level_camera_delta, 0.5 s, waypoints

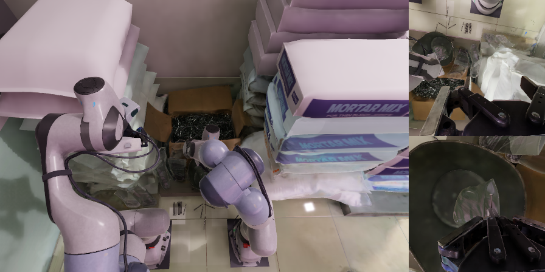R 16 1203 582, -11 99 -6, -45 1 89, 2. L -269 700 401, -1 100 8, -98 0 -19, 88. Camera 1379, 1 84 54, 100 -2 0

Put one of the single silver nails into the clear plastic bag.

R502508505502501498515 L500500500500500500501
